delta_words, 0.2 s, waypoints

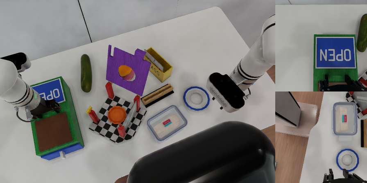R 265 635 254, 0 100 -1, -53 1 85, 33. L -288 647 221, -4 99 10, 94 0 34, 51. Camera 767, 0 91 41, 100 0 0

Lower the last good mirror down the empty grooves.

R right 18 up 3 away 6 cw 1 open 1 L right 0 open 1
